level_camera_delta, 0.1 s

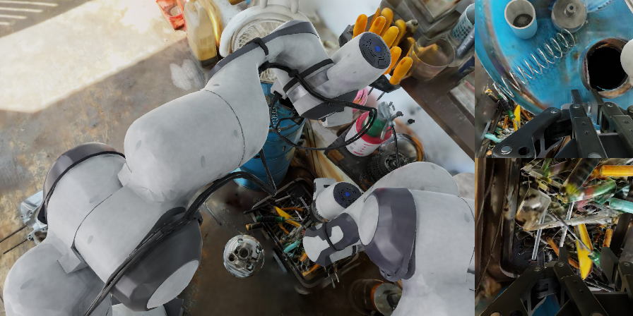R 244 1064 200, -3 100 4, -73 0 -69, 39. L 150 730 427, -23 95 21, 54 -6 84, 14. Camera 1286, -1 93 37, 100 1 0

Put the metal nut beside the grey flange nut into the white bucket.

R500500500500500500499 L498500497500500500486
